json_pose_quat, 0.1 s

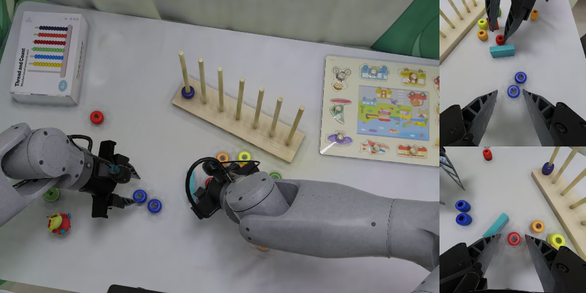R 313 15 40, 33 38 -87, 75 -67 -1, 43. L 272 162 46, 5 -50 -86, -99 -11 0, 44. Camera 81 -39 1092, 28 4 -96, 16 -99 0
{"right": {"position": [0.313, 0.015, 0.040], "rotation": [0.110, -0.882, -0.394, -0.234], "gripper": 0.043}, "left": {"position": [0.272, 0.162, 0.046], "rotation": [0.174, 0.719, -0.645, 0.194], "gripper": 0.044}}

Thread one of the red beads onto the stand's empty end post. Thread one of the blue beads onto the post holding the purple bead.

{"right": {"position": [0.314, 0.014, 0.037], "rotation": [0.106, -0.883, -0.395, -0.233], "gripper": 0.038}, "left": {"position": [0.271, 0.160, 0.043], "rotation": [0.173, 0.719, -0.645, 0.194]}}
